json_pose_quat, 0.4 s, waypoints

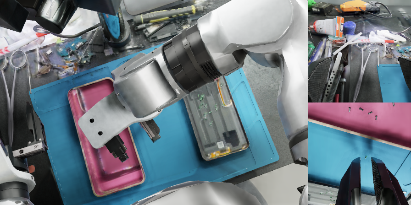R 219 -48 17, -1 0 -100, 99 12 -1, 12. L 292 135 84, 92 -17 -36, -17 -99 3, 82. Camera 97 -2 745, 17 -9 -98, -46 -89 0
{"right": {"position": [0.219, -0.048, 0.017], "rotation": [0.003, -0.662, -0.749, 0.004], "gripper": 0.012}, "left": {"position": [0.292, 0.135, 0.084], "rotation": [0.062, 0.821, -0.060, 0.564], "gripper": 0.082}}

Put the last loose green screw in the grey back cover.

{"right": {"position": [0.221, -0.048, 0.010], "rotation": [0.001, -0.662, -0.749, 0.001], "gripper": 0.011}, "left": {"position": [0.292, 0.134, 0.084]}}
